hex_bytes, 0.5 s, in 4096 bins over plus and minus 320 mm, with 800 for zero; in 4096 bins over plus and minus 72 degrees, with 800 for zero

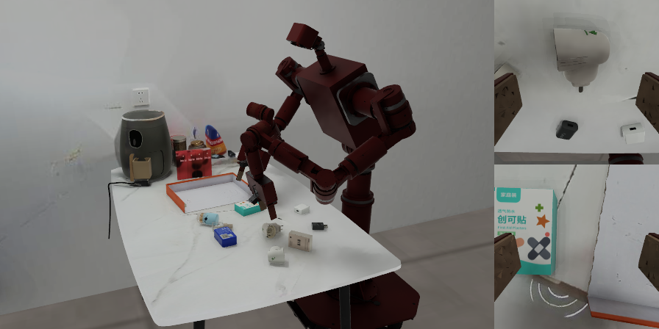R -8 739 1828, -34 91 -24, -59 -1 80, 74. L 74 742 1552, 25 96 10, -39 0 92, 74. Camera 841, 0 34 94, 100 0 0

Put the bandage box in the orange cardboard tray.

8556D27977F787E82800B800800800800800800001
